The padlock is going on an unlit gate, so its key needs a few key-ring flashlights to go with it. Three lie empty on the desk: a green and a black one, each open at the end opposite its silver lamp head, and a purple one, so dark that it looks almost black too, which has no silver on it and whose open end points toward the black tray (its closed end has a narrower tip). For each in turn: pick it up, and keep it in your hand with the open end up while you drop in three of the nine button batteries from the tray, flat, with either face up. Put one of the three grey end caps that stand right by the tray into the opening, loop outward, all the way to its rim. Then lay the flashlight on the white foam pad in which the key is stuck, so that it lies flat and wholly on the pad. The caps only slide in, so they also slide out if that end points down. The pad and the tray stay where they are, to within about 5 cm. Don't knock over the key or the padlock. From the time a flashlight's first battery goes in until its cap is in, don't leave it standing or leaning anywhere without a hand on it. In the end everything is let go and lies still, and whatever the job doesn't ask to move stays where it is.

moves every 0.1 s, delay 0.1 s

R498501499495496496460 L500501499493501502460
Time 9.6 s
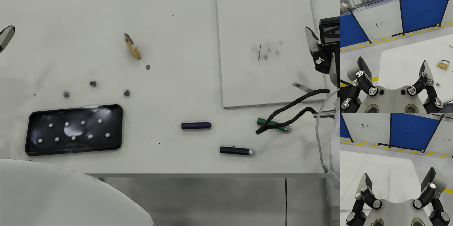C561 R545666375506500600599484494127e535661233 L382664395520502598596520481127e355658255

R496502499489491491460 L501502499487502504460
R494501498488489489460 L502497497486503504460
R492501497488489489460 L503498496485503504460
R488503495488489489460 L503498495486503505460
R485502495488489489460 L504498495486503505460
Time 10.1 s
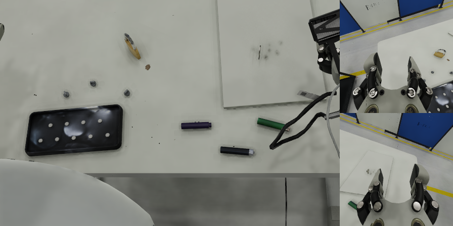C561 R542669374492520598595471514064e544656233 L383667393522527594594520472062e351655257

R481504494488489489474 L505500493486503504464
R478505494488488489487 L506499492486503504477
R476507493488488489500 L506502491485503504491
R475507493488489489500 L508502491486503505500
R472508492488488489500 L509503489486503505500
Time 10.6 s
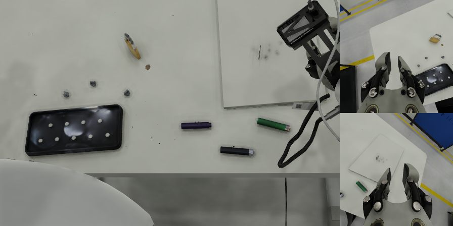C561 R532673370480545587583461539030e553650237 L385670388522554581591519463019e346653264

R471508492488488489500 L510503489485503504500
R471508491488489489500 L509504489485503504500
R469509491489488490500 L509504489486503504500
R468510491489488490500 L509507487485502504500
R469511492488489489500 L509508487485502504500
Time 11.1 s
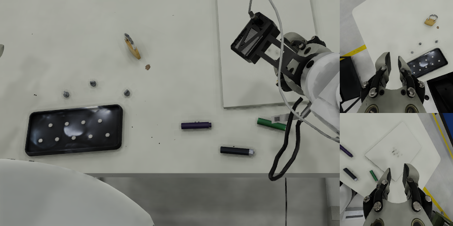C561 R517680365474568569566460564030e556649247 L389674381520576562587515454019e344650274

R467511492488488490500 L509508487485503504500e489484525
R467511492489488490500 L509508486485503504500e486480526
R469513492488489490500 L506509486485503506500
R468513492488489490500 L508510486485503505500
R470514493488489490500 L510510486485503504500e481465531
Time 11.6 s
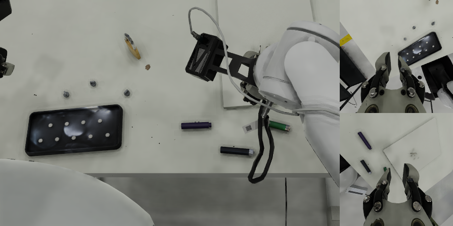C561 R501688359478588543542469585030e551649265 L394680371516593534584506446019e341643287

R470515493488488490500e491489540 L506511486485503506500e479457533
R472516494488488490500e492485541 L504513485488502506500
R478515495489489488500 L507516483491502504500
R480514496490490490500 L512522478494501502500
R482513496490491492500e494474538 L513525477e494493498
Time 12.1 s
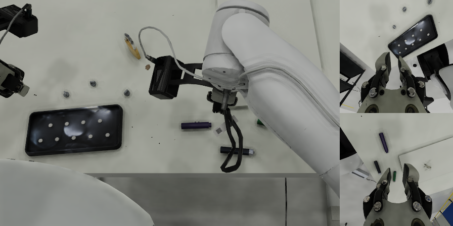C561 R489696355486597521523483596030e546646281 L398687363510598516582501443019e337633296

R490510498492493492500e496473533 L513523478e492491498
R493509501494493492500 L507523481
R492510500493493493500 L507523486
R493509498493494494500e488482523 L507522486
R496506500496495494500 L507518488e498497500
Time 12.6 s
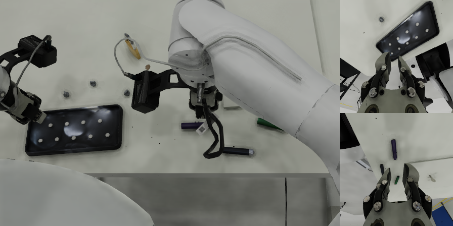C561 R483702353495600504509497600030e541637295 L403698355509599515582501443019e336632295

R497508501498497496500 L505514493e497494503
R496511499e496490509 L500511497
R497511499e500487509 L499509499
R500507501 L500508498
R501507501 L501508498
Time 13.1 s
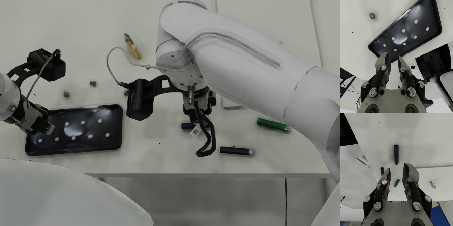C561 R480706353499600501505500600030e539631301 L404704352509599514582501443019e336631295

R498508499499499500500 L501507498e498495503
R497508498e498487509 L500507498e498494504
R498508498e499483510 L498505500
R503502502 L499503500
R502500501
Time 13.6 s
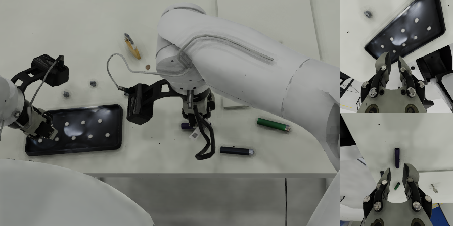C561 R480709353499600500504500600030e538628303 L404708351509599514582501442019e336631296

hold
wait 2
R499509500 L500509501
R498518500500500499500 L499518501
R499521498 L499520499
R499519497e494500503 L500518498
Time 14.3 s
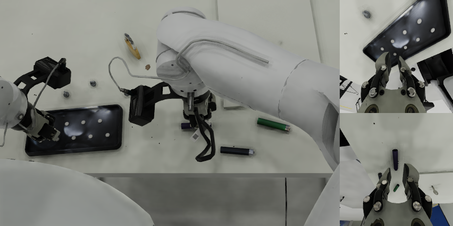C561 R480713353500600500505500600030e537628304 L404712352509599515582501443019e337632296

R500513498e497495504 L500513499
R502506500 L500509499
R501502502 L500504500
hold
R500501500500500500470 L500501500501501500482
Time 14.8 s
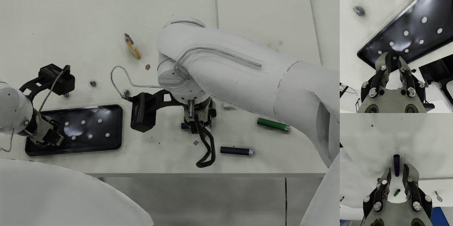C561 R479717353500600500504500600030e536628305 L404716352509599514582501443019e338634296

R501501499500500500470 L500501500501501500482
R501501499500500500481 L500500499500500500491
R500501499500500500489 L500500499500500500494
R500501499500500500489 L500500499500500500494
R500501499500500500489 L499500499500500500494
R500495499 L499497500
R500488499 L500493500
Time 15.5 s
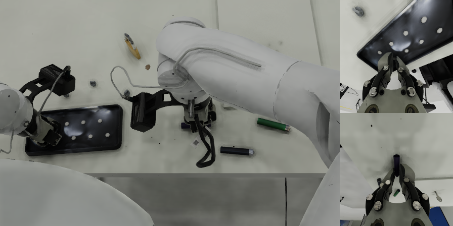C561 R479717353500600500504500600012e536627304 L404716351509598515582501442007e337633296

R498480501502501505490 L501486501
R495474504504503510490 L501480502
R491475504505505514490e526490491 L500479503
R487478504506505517490e526493487 L500481503
R485481503506505518490 L500479503
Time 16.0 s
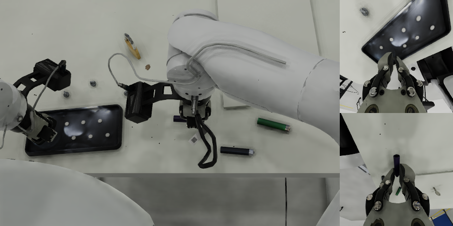C561 R475708353481598507510495599012e545625300 L404709351509599514582501442007e336630296

R483483501506506518490 L500476503
R479486500505506518490 L500473503e493484506
R478487499505505518490 L500472503e493482507
R476489500505505518490 L499470503
R474491499505505518490 L499470503
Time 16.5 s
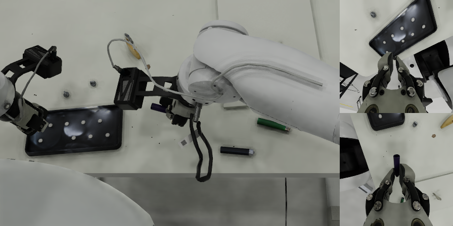C561 R465701354455587519521490597012e552627293 L404698351509599514582501442007e333625298

R472493499505506518490 L501470503
R472495499505506518490 L503470504
R472496499505505518490 L509473505e501486512
R472497498505505518490 L513475506e504485516
R472499499505506518490e492524485 L519481507
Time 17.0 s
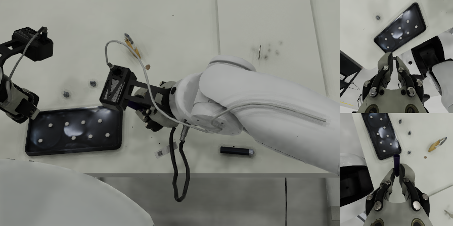C561 R450697355432566533534488593012e553634287 L406685351509599514582500443007e333620301

R472501499505505518490e488526485 L525486507
R473502498504505518490 L528492507
R475503499504506518490 L528495508e518493524
R477504500504506518490 L528497507e518490524
R480505499504505517490 L524497508
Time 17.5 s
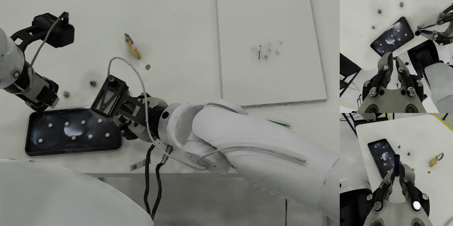C561 R437696355419537546546491588012e547645280 L418681353509599514582500443007e340619310

R488505500503503510490 L516498506
R490505500502503510490 L513501504
R490502502503504512490 L512502504e509489512
R490505500503504511490 L513502503e508485513
R493506501503504510490 L508501505
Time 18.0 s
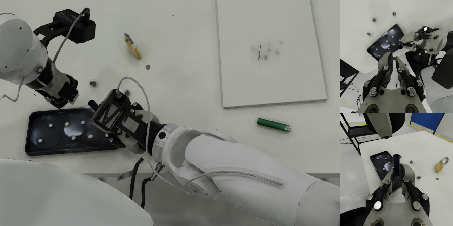C561 R431698355417515553553496584012e539653277 L426681354510599514582500442007e346617316

R495506502502503509490 L507503504
R496507502502503509490 L507504502
R497504502502502507490 L505503502e504491506
R497503501500501503490 L503505502e503490506
R499500502 L501505503
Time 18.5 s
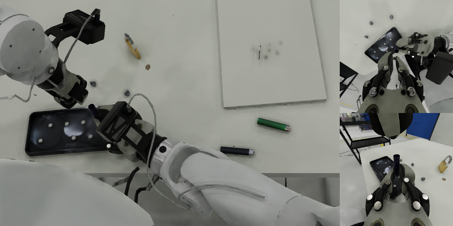C561 R429700355418500557557500582012e532657276 L429683355510599514582500442007e348614319

R499499502 L501503502
hold
R500499502
R500499501
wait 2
L503504500
L505507500
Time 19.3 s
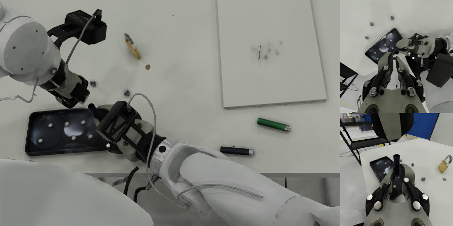C561 R428700356418500557557500582012e531657276 L429685356509598515582501442007e349613320

L505508499
L503505500
L501505500e502495503
L500506501e501494503
L499506501
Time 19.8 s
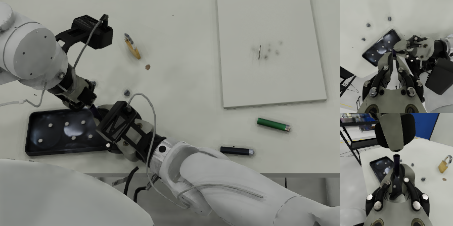C561 R428700356418500558558501582012e531657276 L431688355510598515582501442007e351614320

L500504501
L501503500
L500503500
L500502500
hold
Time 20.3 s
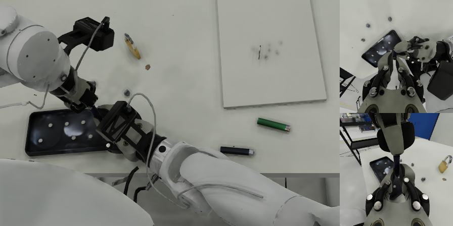C561 R428700356418500558558501582012e531657276 L431690356509598515582501443007e351613321

hold
hold
L500501500500500500514
L500501500500500500512
L500500500500500500510
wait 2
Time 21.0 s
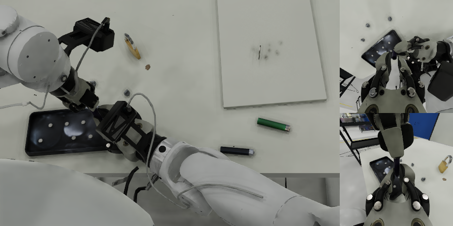C561 R428700356418500558558501582012e531657276 L431690355509598515582501443018e351614321

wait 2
L500496500
L500492500
L487495498500496500500
L473500497500491500500
L465508495500489500500
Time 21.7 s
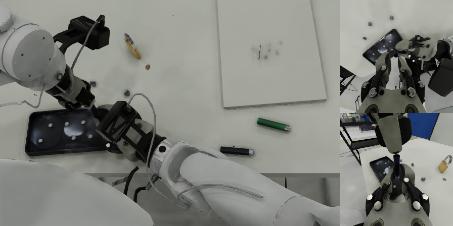C561 R428700356418500558558501582012e531657276 L428688355509598515584501445018e349613319

L465512494500489500500
L467513494499489500500
L468515494499489500500
L467517494499489500500
L468518493499490500500
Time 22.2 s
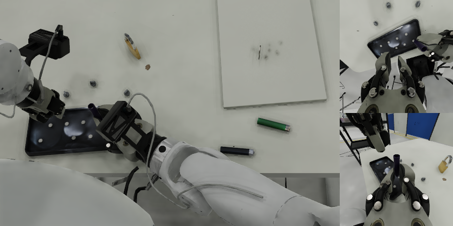C561 R428700356418500558558501582012e531657276 L412694354506598517592501462018e338614311

L471520494499490500500
L476520495499490500500
L479518496499491500500
L483515497500493500500
L489509497500496500500
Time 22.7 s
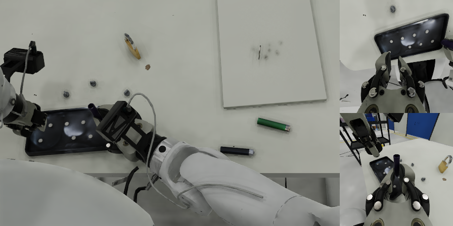C561 R428700356418500558558501582012e531657276 L400703353503598518597501476018e333615304

L493509497499497500500
L495509500
L495509499
L497508499500498500500e500508495
L497508499e500508495
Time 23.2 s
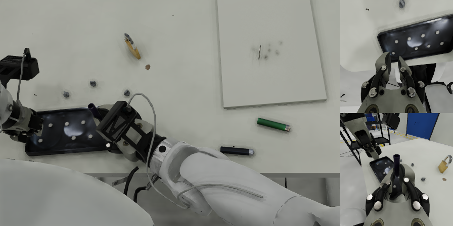C561 R428700356418500558558501582012e531657276 L396708353502598518598501480018e332617302

L497508498
L497507499
L498505500500499500500
L499503500
hold
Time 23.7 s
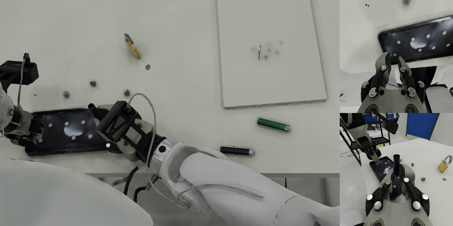C561 R428700356418500558558501582012e531657276 L395711352502598517598501481018e332619301

hold
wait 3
L500508499500504500500
L501516499500509500500
L500516497499507500500
L499511498
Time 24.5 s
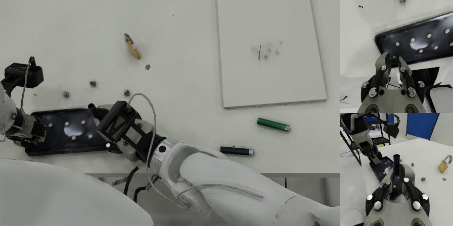C561 R428700356418500558558501582012e531657276 L396714352504598517597501475018e332620301

L499505500
L499502499
L499501498500500500482
L499501498500500500482
L499501498500500500492
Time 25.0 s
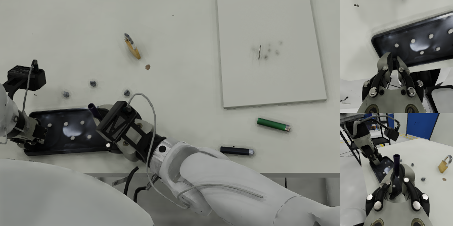C561 R428700356418500558558501582012e531657276 L396716352504598517597501474008e333621301

L500500499499501500494
L500500499499501500494
L499501499500500501494
L500497500
L501493500
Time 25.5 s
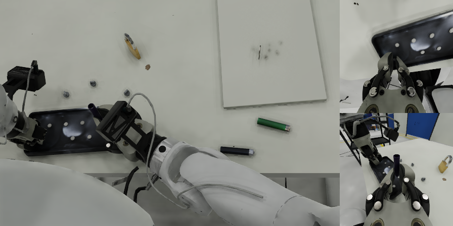C561 R428700356418500558558501582012e531657276 L395716352504599517597501474007e333620301

L501486500
L499481501
L502470503
L505461504
L516454507501506499494
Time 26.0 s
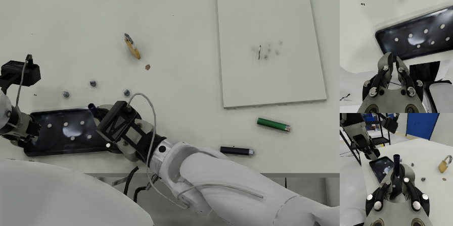C561 R428700356418500558558501582012e531657276 L396708351503599516597501474007e332617301

L524452508501510499494
L535456510502512499494e511497517
L543462511502513499494e518501523
L544475508501512499494
L540483509502511499494
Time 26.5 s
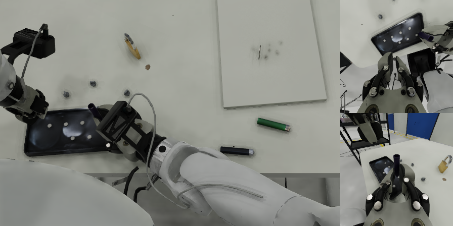C561 R428700356418500558558501582012e531657276 L410688353506599515591501458007e335614308

L535489507501510500494
L520494504500506500494
L517499504500504500494
L517503504500504500494e514495513
L520503504501505500494e515494514
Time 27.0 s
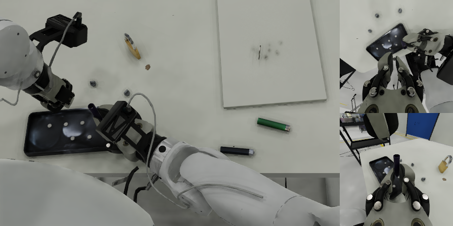C561 R428700356418500558558501582012e531657276 L423685354509599514585500447007e344614316

L515502504501504501494
L513501503500504500494
L508500502
L504502502
L503505501
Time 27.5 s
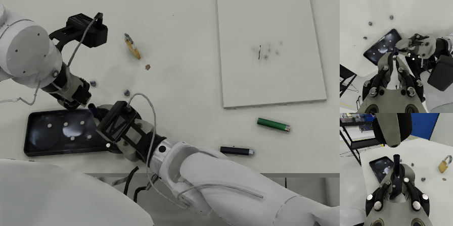C561 R428700356418500558558501582012e531657276 L429686355510599514582500443007e349613320

L503507501e504496504
L503507501e505495505
L503505502
L503503502
L501501501
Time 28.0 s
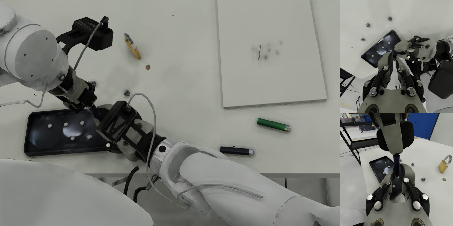C561 R428700356418500558558501582012e531657276 L431689356510599514582500442007e351613321

hold
hold
hold
L501500501
L501501501
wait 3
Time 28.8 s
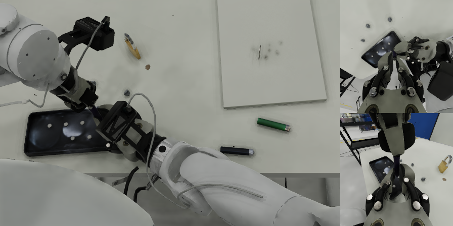C561 R428700356418500558558501582012e531657276 L431690356510599514582500442007e351613321

hold
hold
hold
L500500500500500500514
L500500500500500500513
L500500500500500500510
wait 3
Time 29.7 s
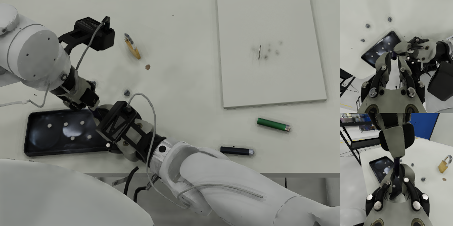C561 R428700356418500558558501582012e531657276 L431690356510599514582500442018e351613321

hold
L500496500
L500492500
L489494502500505500500
L478499503500509500500
L468507504501511501500
L465512503501514500500
L471511502500510500500
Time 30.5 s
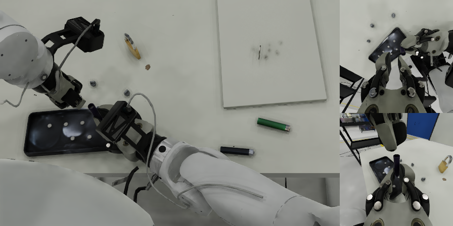C561 R428700356418500558558501582012e531657276 L423690357512598513572501430018e345611318

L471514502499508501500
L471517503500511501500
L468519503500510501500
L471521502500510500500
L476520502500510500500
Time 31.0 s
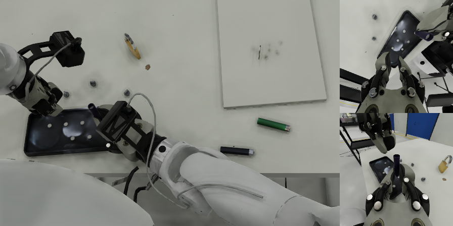C561 R428700356418500558558501582012e531657276 L410698359514598511556501417018e338610312

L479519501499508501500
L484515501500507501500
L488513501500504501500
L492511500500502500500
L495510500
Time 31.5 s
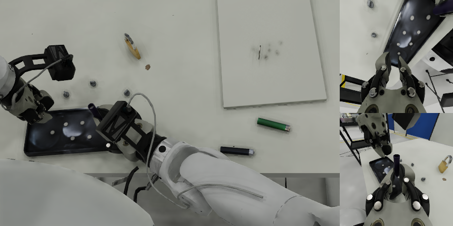C561 R428700356418500558558501582012e531657276 L402706360515598509545501411018e336611310

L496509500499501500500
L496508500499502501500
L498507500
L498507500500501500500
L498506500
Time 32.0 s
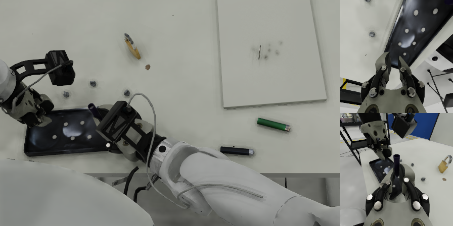C561 R428700356418500558558501582012e531657276 L401710360515599508543501410018e337612310

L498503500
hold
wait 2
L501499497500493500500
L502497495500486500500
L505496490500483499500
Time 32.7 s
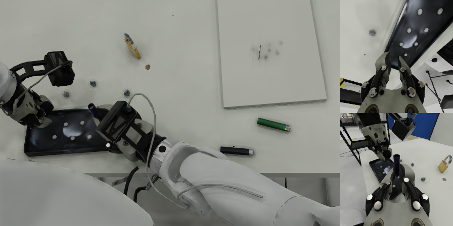C561 R428700356418500558558501582012e531657276 L400711360514599509549501413018e336612310

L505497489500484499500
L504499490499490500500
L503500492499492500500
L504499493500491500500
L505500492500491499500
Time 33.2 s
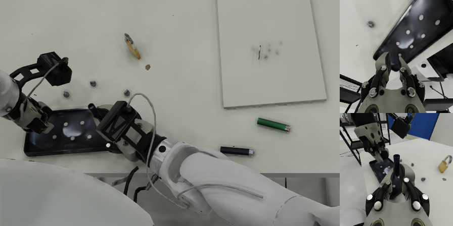C561 R428700356418500558558501582012e531657276 L401710356512599513568502426018e335613308

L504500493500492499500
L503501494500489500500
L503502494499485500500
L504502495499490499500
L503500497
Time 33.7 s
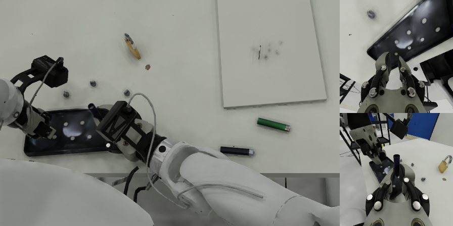C561 R428700356418500558558501582012e531657276 L402711353509599514581502441018e335615307

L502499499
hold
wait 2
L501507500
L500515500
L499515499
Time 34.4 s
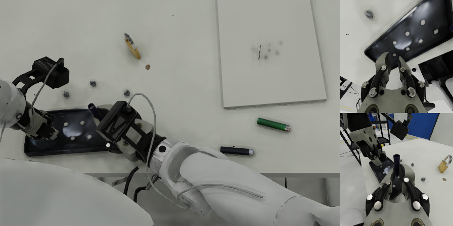C561 R428700356418500558558501582012e531657276 L403713353510598515582501443018e335616307

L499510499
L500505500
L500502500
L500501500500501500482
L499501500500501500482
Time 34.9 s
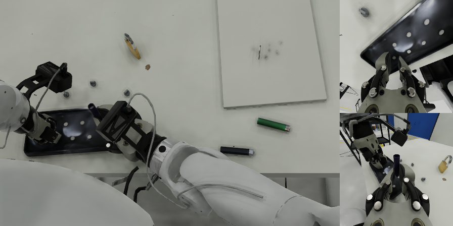C561 R428700356418500558558501582012e531657276 L403716353510598514582500443014e336617307

L499501500500500500492
L499501500500500501495
L499501500500500501495
L499501500500500500495
L499497500
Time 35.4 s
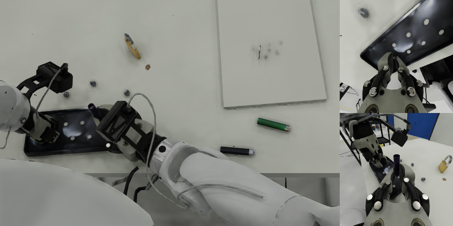C561 R428700356418500558558501582012e531657276 L403716353510598514582501442007e336617307

L499493499
L500486499
L502480501
L504467503
L506457502
